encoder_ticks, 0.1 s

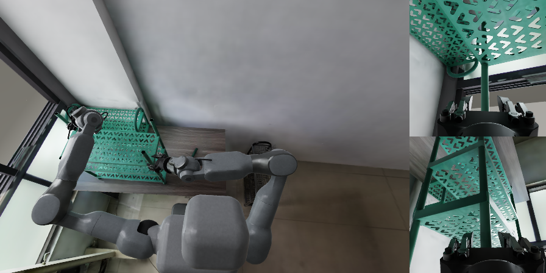R joints 62 74 -67 113 -39 24 -34, 349 276 506, 34 72 -61, -91 42 0, 46. L joints -84 -23 101 -81 37 -21 86, 513 698 577, 31 72 -62, -92 40 0, 46. Camera 25 -3 1383, 48 0 -88, 4 -100 2
2759,2896,1287,3336,1607,2318,1666,46,1091,1790,3193,1121,2470,1809,3022,46

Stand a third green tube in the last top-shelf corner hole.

2787,2849,1309,3369,1635,2336,1663,46,1091,1790,3193,1121,2470,1809,3022,46
